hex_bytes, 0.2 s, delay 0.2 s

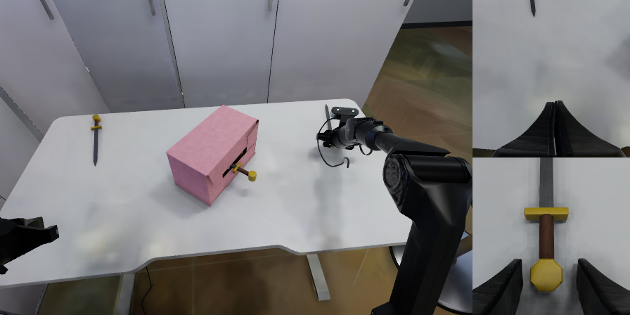R 329 589 580, 10 79 60, 99 0 -16, 41. L -348 392 186, -14 71 69, 98 0 19, 0. Camera 607, 0 76 65, 100 0 0

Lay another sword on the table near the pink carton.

7FD8128087F97FC807FFF800800800800800800FFF
